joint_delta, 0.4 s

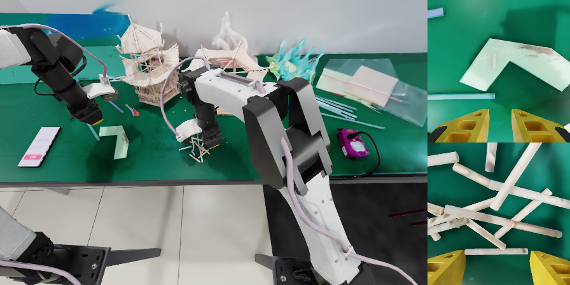R joints 37 141 117 -66 0 -82, 381 -26 12, 0 0 -100, 88 48 0, 50. L joints 2 116 96 -70 0 49, 387 325 99, 0 1 -100, -72 -69 -1, 17. Camera 60 -78 528, 50 5 -86, 5 -100 -3

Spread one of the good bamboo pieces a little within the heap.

R497452497501502507505 L500500500500500500501
